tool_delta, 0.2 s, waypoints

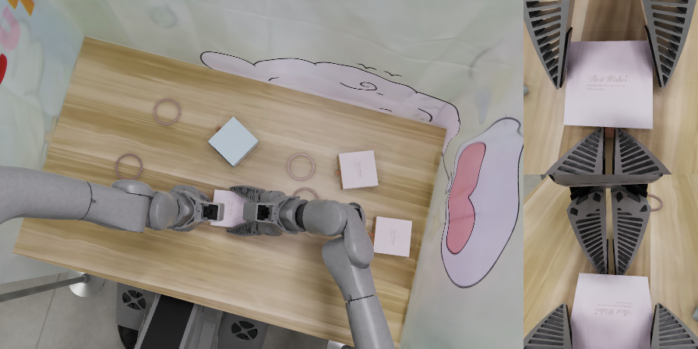R -73 1161 66, -67 74 9, 8 -6 100, 95. L -141 1175 73, 21 97 8, -8 9 -99, 9. Camera 1198, 0 99 13, 100 0 0

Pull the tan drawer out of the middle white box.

R500500500500500500495 L500500500500500500497
